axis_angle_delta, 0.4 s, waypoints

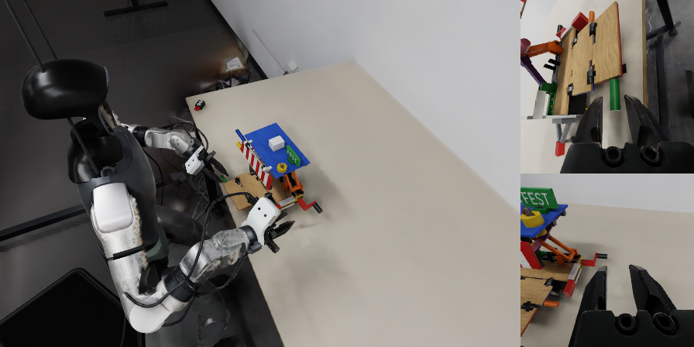R 330 -217 162, 93 21 -29, 22 -97 1, 22. L 257 53 46, 54 -63 -56, -74 -5 -67, 22. Camera 117 -545 792, 26 58 -77, 92 -40 0

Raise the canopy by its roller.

right position: 0.0 0.0 0.0; rotation: 0.73 -0.36 0.59 0.1; gripper: 2.3
left position: -1.8 2.2 2.0; rotation: 0.10 -0.99 0.06 0.8; gripper: 2.2
